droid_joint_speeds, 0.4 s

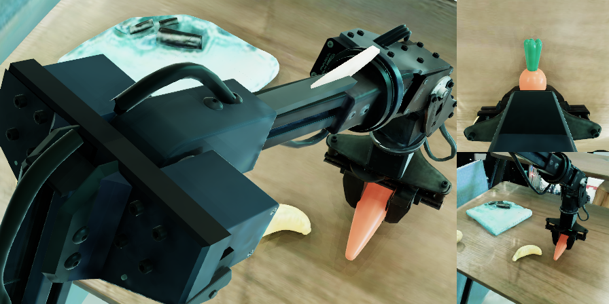R joints -14 29 3 0 59 -18, 362 -89 30, -2 0 -100, 6 -100 0, 25. Camera 29 -153 575, 47 29 -83, 53 -85 0

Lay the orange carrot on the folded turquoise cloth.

[0.55, -0.08, 0.02, 0.00, 0.07, 0.55, 1.00]
